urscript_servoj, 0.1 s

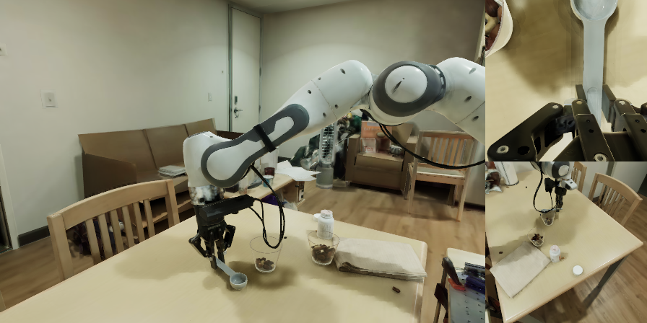R joints 2 54 19 -74 -11 115 42, 662 209 19, -21 4 -98, 33 94 -3, 21. Camera 226 758 471, 53 -81 -24, -84 -55 0
servoj([0.0426, 0.9474, 0.3317, -1.2881, -0.1888, 2.0095, 0.7267])
rq_move(195)

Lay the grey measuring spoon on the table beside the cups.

servoj([0.0367, 0.9630, 0.3440, -1.2590, -0.1725, 1.9918, 0.7023])
rq_move(255)
